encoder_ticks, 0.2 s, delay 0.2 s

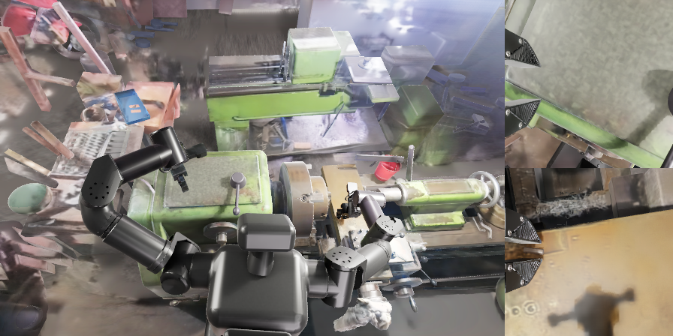R joints -55 -47 68 -50 -79 55 -2, 482 -453 -255, 18 -1 -98, -3 -100 0, 18. L joints 21 129 30 -117 77 67 -41, 386 337 117, 0 0 -100, -84 -55 0, 39. Camera -200 23 1154, 56 2 -83, 7 -100 2
1422,1512,2822,1479,1152,2673,2021,18,2287,3517,2392,720,2927,2810,1587,39

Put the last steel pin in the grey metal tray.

1421,1527,2829,1504,1163,2665,2037,0,2287,3517,2392,720,2927,2810,1587,40
